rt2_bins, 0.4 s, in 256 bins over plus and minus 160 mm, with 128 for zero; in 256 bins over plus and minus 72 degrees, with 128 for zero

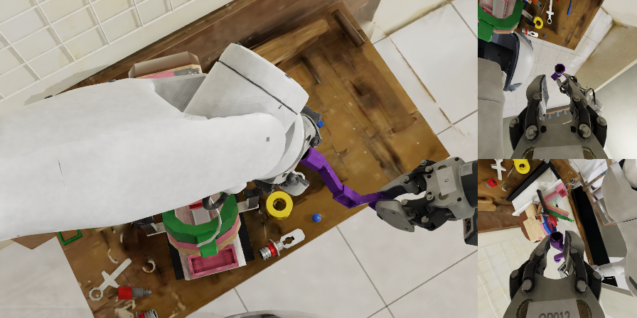R 281 -224 288, 11 81 -58, -86 37 34, 24. L 343 -114 407, 6 -32 -95, 64 -72 28, 36. Camera 175 1 1114, 25 -6 -97, -25 -97 0

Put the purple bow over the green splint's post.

0 127 129 130 129 128 129 238 128 125 129 129 127 128 180
